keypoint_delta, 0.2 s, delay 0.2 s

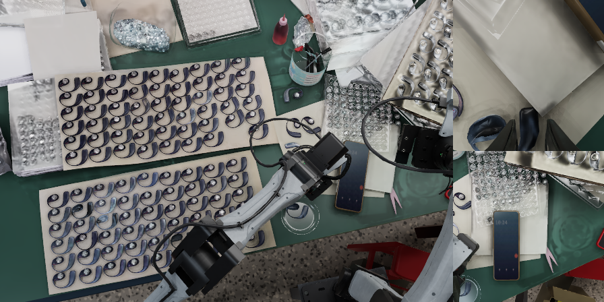R 370 740 252, 9 88 46, 98 0 -18, 98. L 205 1020 266, 26 94 22, 62 1 -78, 21. Camera 1049, 0 95 31, 100 0 0

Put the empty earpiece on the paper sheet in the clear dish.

R500500500500500500500500500 L501513501492502501498502494
